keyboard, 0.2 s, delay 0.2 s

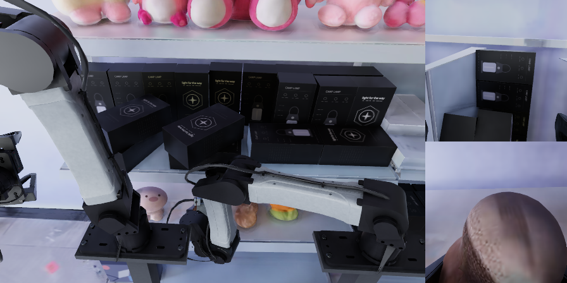R -28 736 622, -3 24 97, 100 0 3, 65. L -402 375 452, -12 21 97, -4 -98 21, 98. Camera 499, 0 59 80, 100 0 0

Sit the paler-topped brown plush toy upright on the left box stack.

R> d17 r26 s33 q2 l1 x25
